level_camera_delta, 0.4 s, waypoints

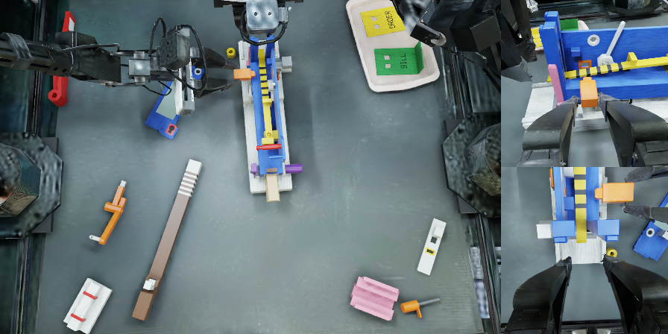R 9 758 446, 1 95 -30, -100 -2 -7, 29. L -38 779 371, 96 28 9, 8 6 -100, 17. Camera 874, -1 97 24, 100 1 0

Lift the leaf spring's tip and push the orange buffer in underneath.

R503501495499499499501 L500501500500500499483
